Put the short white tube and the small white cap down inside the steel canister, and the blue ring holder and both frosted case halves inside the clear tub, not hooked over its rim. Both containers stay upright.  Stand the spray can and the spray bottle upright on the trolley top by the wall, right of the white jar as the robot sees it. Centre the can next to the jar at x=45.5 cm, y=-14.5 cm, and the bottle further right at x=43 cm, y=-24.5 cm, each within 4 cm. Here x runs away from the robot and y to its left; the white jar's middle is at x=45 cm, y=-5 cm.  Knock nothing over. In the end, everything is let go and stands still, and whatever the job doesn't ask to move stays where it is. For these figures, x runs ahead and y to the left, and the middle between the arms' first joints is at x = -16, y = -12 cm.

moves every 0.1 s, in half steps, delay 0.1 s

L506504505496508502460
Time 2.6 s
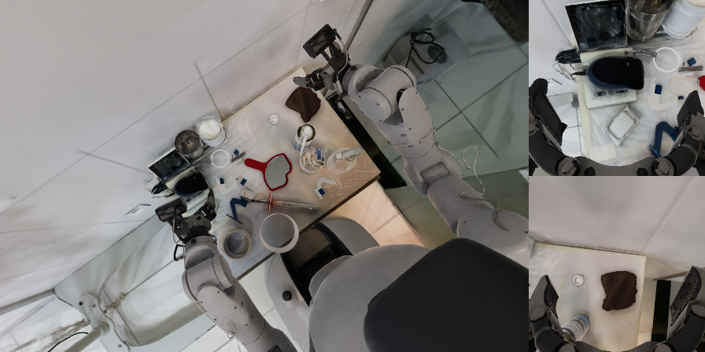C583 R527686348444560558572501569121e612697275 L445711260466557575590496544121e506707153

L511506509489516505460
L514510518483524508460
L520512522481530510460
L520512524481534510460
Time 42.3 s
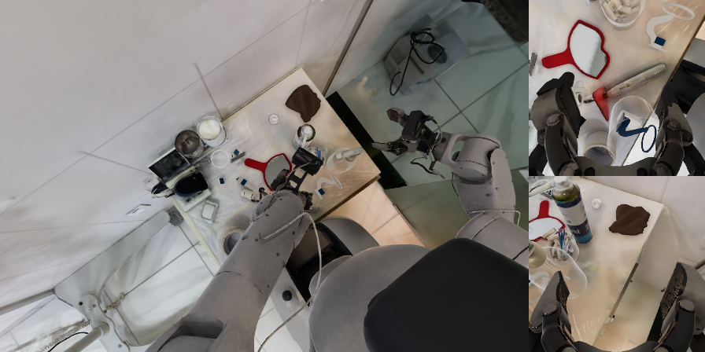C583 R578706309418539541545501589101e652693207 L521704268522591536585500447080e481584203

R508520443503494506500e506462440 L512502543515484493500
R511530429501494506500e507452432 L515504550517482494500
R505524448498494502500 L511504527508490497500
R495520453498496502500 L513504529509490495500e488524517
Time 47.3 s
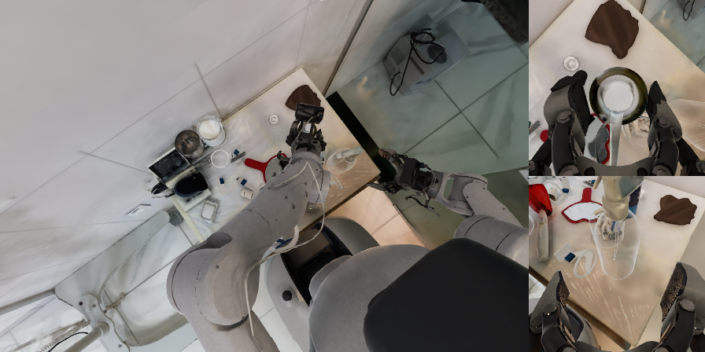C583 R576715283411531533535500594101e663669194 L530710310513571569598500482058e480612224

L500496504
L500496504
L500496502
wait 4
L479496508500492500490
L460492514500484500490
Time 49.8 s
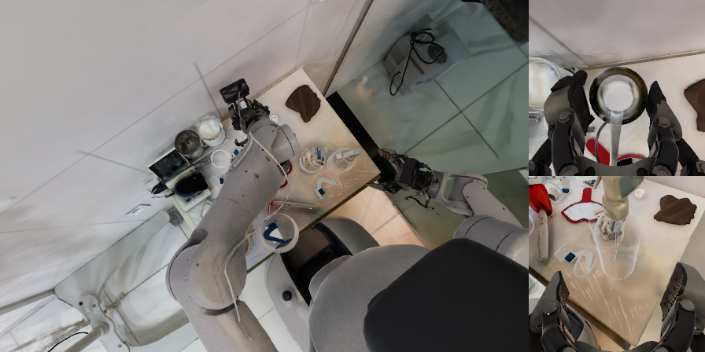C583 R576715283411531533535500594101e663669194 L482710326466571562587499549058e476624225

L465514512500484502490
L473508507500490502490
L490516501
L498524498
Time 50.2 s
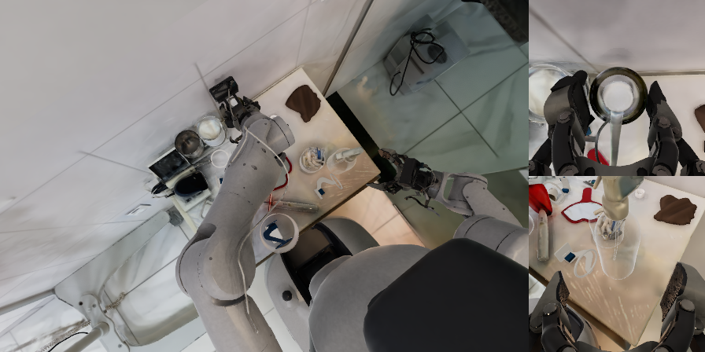C583 R576715283411531533535500594101e663669194 L476712328460570559582500557058e479626227

L500524498
L500520498e513502507
L500516500e515500508
L498514500
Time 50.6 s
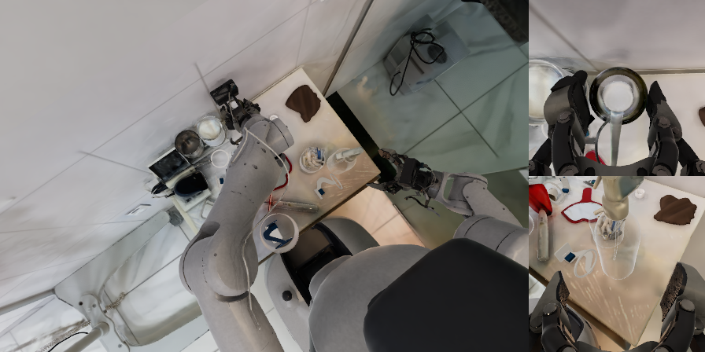C583 R576715283411531533535500594101e663669194 L477716328460571558582500557058e480628228

L498510502
L500512498
L500512498
L500510500500500500517
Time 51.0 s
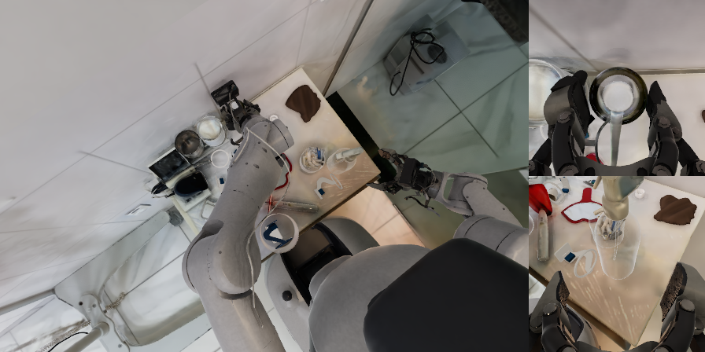C583 R576715283411531533535500594101e663669194 L476718328460571558582500557058e481629228

L500506500500500500518
L500502500500500500515
L502504498
L502504498
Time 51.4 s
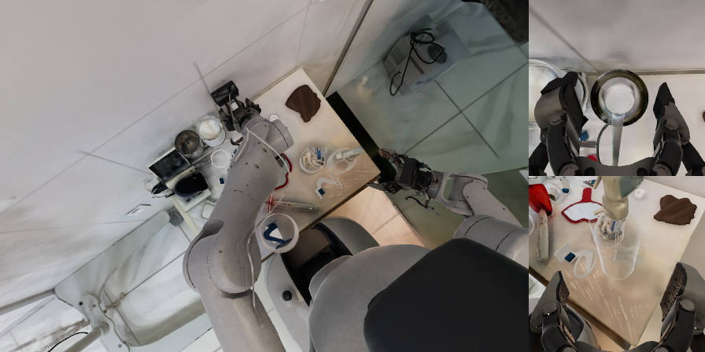C583 R576715283411531533535500594101e663669194 L476718328460570559582500557074e481629228

L502504498
L500504498
L500504498
hold
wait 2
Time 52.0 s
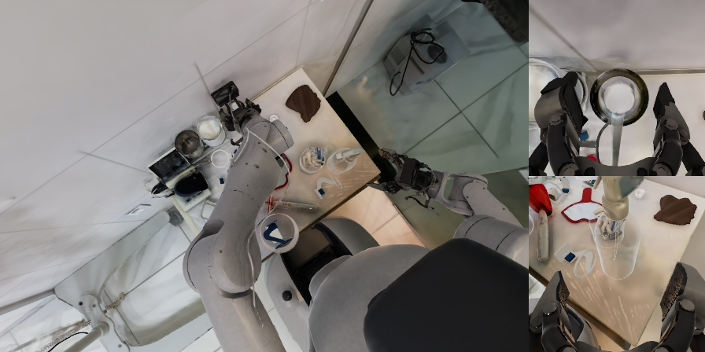C583 R576715283411531533535500594101e663669194 L476719328460571558582500557074e480628228

hold
L510482485
L519466472
L535438455
L544422444
L551432449496512498460e495414473
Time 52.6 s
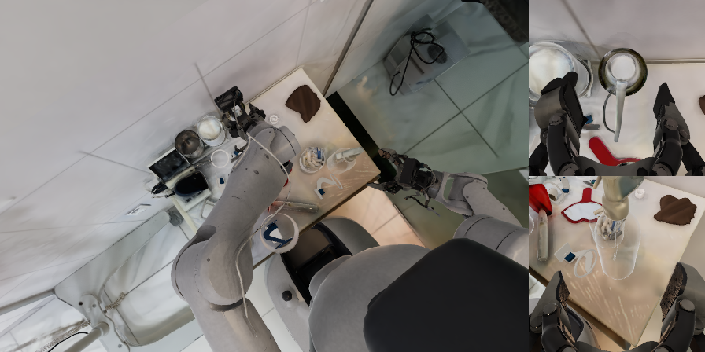C583 R576715283411531533535500594101e663669194 L480711321459571558582501558074e478622225

L555450457490522495460e511414475
L536462465492520501460
L540496482492522499479
L551530489488526497491
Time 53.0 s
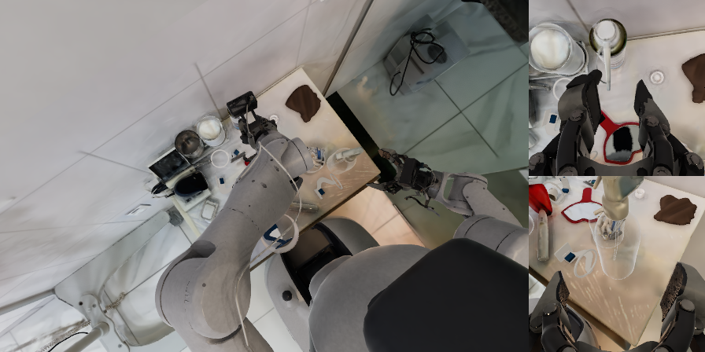C583 R576715283411531533535500594101e663669194 L491703313468575558588501547028e478609221

L539532492490520499500e527492511
L523540506490518497500e525508515
L516552522490522497500
L512558521490520499500
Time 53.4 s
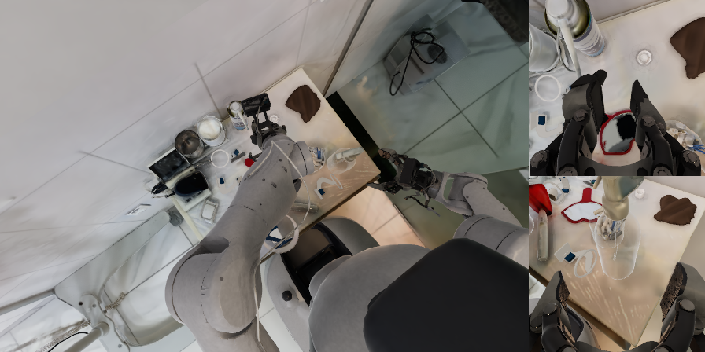C583 R576715283411531533535500594101e663669194 L499711313480580556595501532023e482609223

L510558519490518499500
L508550521492516499500e500548516
L504544519494514499500e495548512
L509538515494510495500
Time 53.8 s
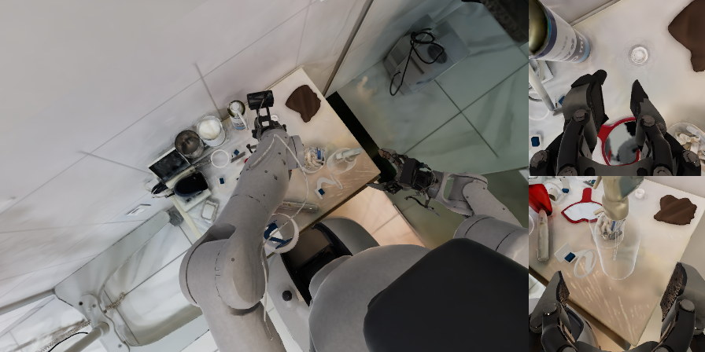C583 R576715283411531533535500594101e663669194 L501722317488584553598502519023e484617227

L507528513496508498500
L501514506
L502512504498504500500
L501514506498506500500e492522501
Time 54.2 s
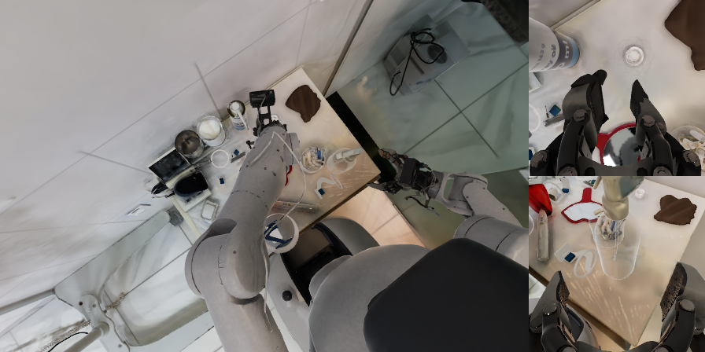C583 R576715283411531533535500594101e663669194 L502727319493585551599500514023e484622229

L501516508e490526501
L503514506498504498500
L503512506
L501512508498504500500
